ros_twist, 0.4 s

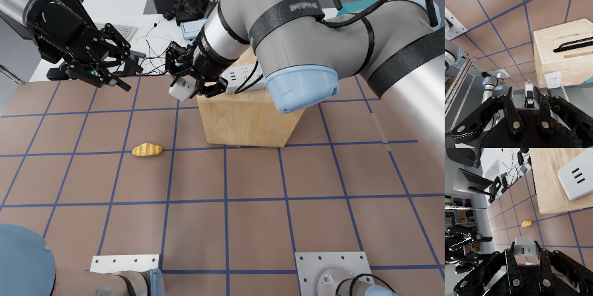R 503 81 454, 17 59 -79, -22 -76 -61, 48. L 510 191 487, -23 -67 -71, 94 -34 1, 55. Camera 177 -21 796, 43 3 -90, -2 -100 -5

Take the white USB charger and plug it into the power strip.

right_twist: {linear: {x: 0.177, y: -0.188, z: -0.016}, angular: {x: -0.88, y: 0.08, z: 0.50}}
right_gripper: {position: 0.009}
left_twist: {linear: {x: 0.001, y: 0.001, z: 0.001}, angular: {x: 0.00, y: 0.00, z: 0.00}}
left_gripper: {position: 0.055}
